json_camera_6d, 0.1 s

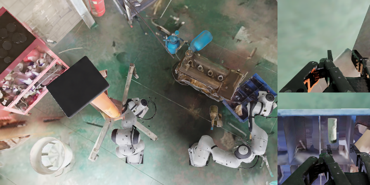R 1057 114 2324, 10 22 97, -77 63 -7, 37. L -86 188 2526, -39 30 87, -50 73 -47, 40. Camera 2567, -10 -22 -97
{"right": {"position": [1.057, 0.114, 2.324], "rotation": [0.627, 0.742, -0.237, -0.773, 0.631, -0.067], "gripper": 0.037}, "left": {"position": [-0.086, 0.188, 2.526], "rotation": [0.774, 0.619, 0.133, -0.498, 0.726, -0.475], "gripper": 0.040}}

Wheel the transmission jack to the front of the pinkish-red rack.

{"right": {"position": [1.057, 0.114, 2.324], "rotation": [0.626, 0.743, -0.236, -0.773, 0.630, -0.067], "gripper": 0.037}, "left": {"position": [-0.066, 0.161, 2.531], "rotation": [0.752, 0.649, 0.121, -0.528, 0.701, -0.480], "gripper": 0.040}}
